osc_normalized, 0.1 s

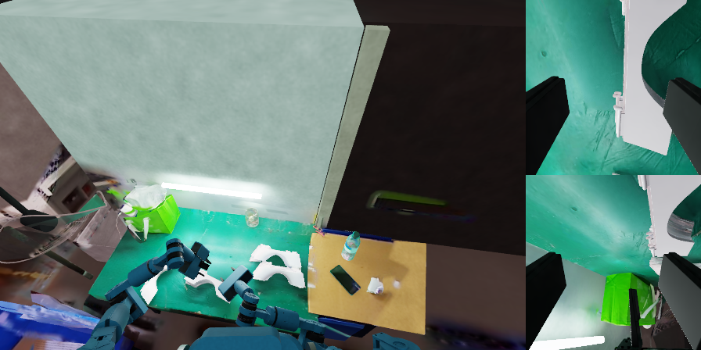R 418 123 172, 57 41 -71, -68 72 -13, 59. L 457 239 160, 8 -23 -97, -89 43 -17, 55. Camera -45 -48 1334, 69 0 -72, -2 -100 -1

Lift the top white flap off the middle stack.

[-0.020, 0.146, -0.012, 0.012, -0.005, 0.016, -0.60, 0.000, 0.000, 0.000, 0.000, 0.000, 0.000, -0.51]
